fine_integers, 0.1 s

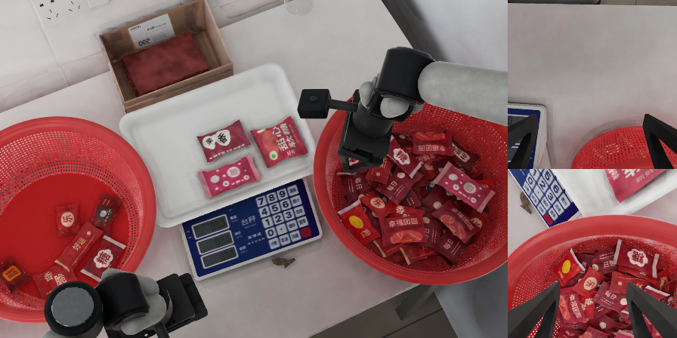R 423 -188 163, -2 21 -98, 78 -61 -15, 55. L 312 190 130, 1 2 -100, -2 100 2, 89. Camera 48 159 1181, 37 -17 -91, -42 -91 0
42265,-18763,16280,-26549,-12672,-999,5536,31208,19004,12983,-273,31270,270,8935

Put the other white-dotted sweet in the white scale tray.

38973,-25047,15140,-28093,-10323,-279,5644,31208,19004,12983,-273,31270,270,8908
